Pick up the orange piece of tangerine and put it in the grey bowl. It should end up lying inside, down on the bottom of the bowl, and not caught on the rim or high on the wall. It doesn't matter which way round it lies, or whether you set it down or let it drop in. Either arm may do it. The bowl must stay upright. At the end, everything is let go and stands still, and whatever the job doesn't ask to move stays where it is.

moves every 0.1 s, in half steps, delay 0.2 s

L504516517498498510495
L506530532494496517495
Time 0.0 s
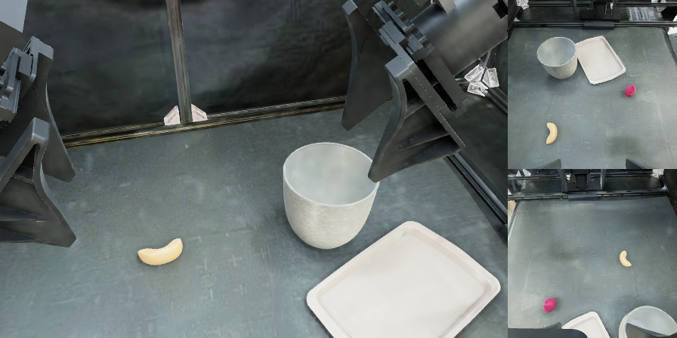C541 R524572338425566488483499599073 L463574322571567520526501404074

L512552552489494528494
L508582560486496540500
L499590545485500542500
L493594537484502541500
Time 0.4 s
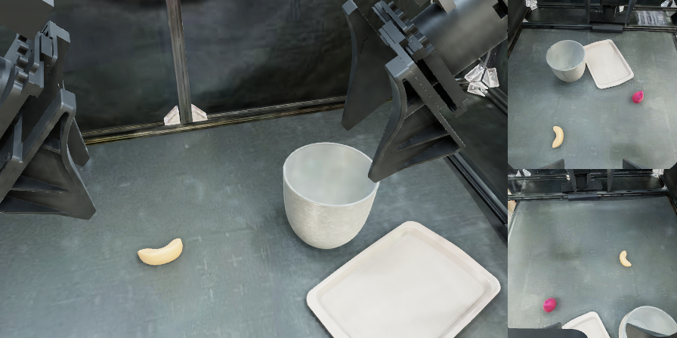C541 R524572338425566488483499599073 L466574329569568524531501405064

L491590537484504541495
L495590546482502539495
L494598548482502541495
L491602543482502541500
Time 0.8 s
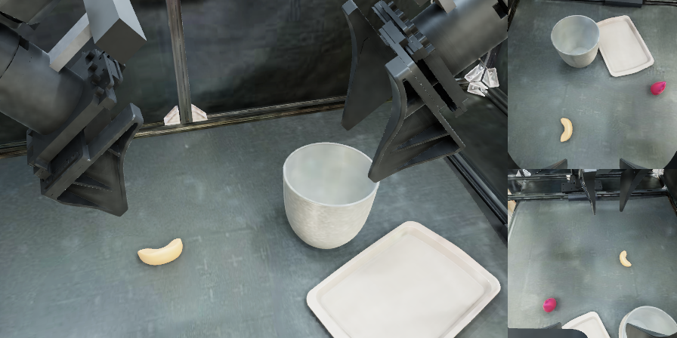C541 R524572338425566488483499599073 L469585339556580522534501406058

L490602539482502541500
L487604534482502541496
L486604532480500540495
L483604529480500540500
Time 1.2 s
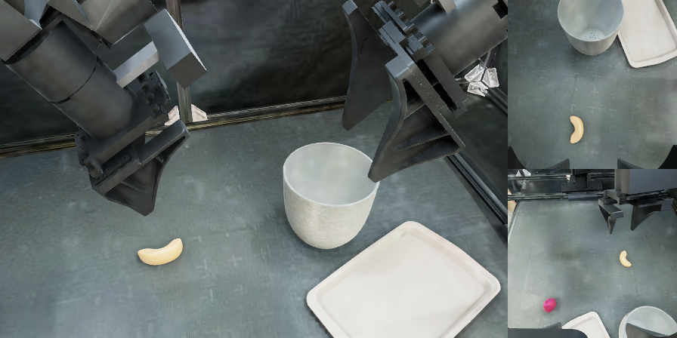C541 R524572338425566488483499599073 L471596348545588519536502407053

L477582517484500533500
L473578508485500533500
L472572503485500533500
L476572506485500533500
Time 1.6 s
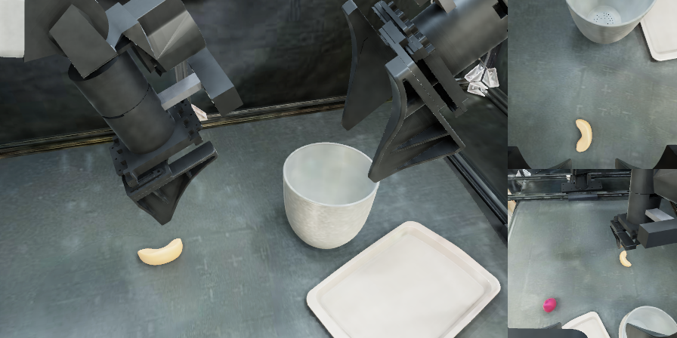C541 R524572338425566488483499599073 L472607353533593514538500407050

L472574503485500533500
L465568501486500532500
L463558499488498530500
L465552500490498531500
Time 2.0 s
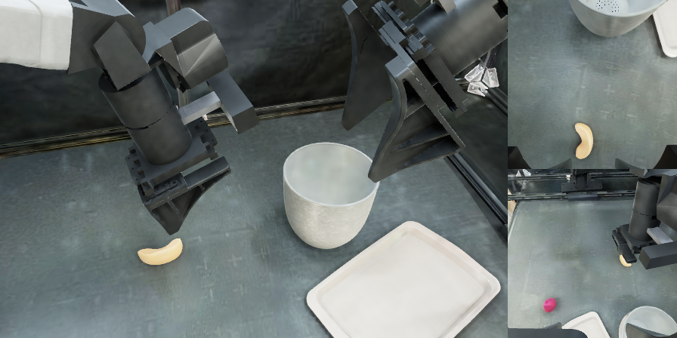C541 R524572338425566488483499599073 L474614355525596509538499408050

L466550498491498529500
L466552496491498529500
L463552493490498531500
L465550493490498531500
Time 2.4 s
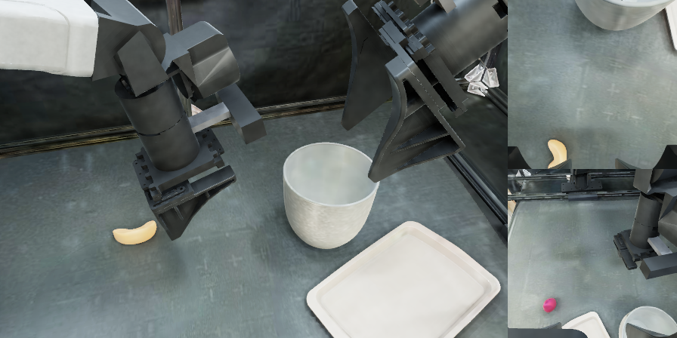C541 R524572338425566488483499599073 L474617356521597508538499408050

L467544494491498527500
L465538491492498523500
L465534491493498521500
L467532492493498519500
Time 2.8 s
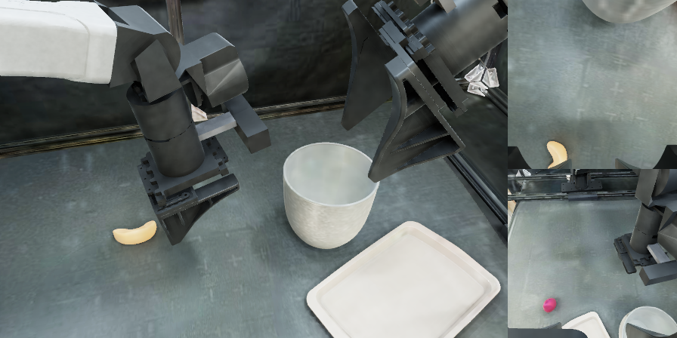C541 R524572338425566488483499599073 L474619356517598506539499408050

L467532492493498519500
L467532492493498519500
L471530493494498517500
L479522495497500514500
